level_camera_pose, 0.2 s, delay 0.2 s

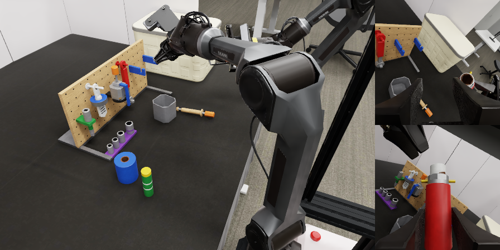R 69 379 839, -100 3 -3, -5 -53 85, 38. L -26 324 748, -12 45 88, 79 -50 36, 44. Camera 639, 0 64 77, 100 -1 0
R517595460400503497495447585038 L493581437488545588579450536044

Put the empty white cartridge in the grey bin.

R517595460400503497495447585000 L503573437516548586572435523044
